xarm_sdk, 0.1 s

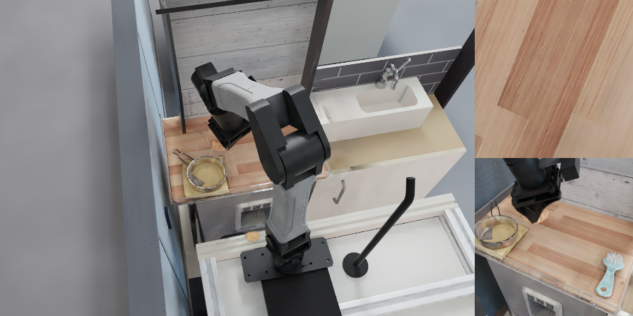R 308 83 44, 22 -27 -94, -92 -39 -10, 24. Camera -252 167 903, 51 -11 -85, -19 -98 1
arm.set_servo_cartesian([308.4, 83.1, 44.1, -174.0, -19.3, -69.1])
arm.set_gripper_position(275)

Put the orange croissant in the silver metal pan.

arm.set_servo_cartesian([299.5, 90.5, 92.8, -172.3, -19.7, -69.7])
arm.set_gripper_position(0)
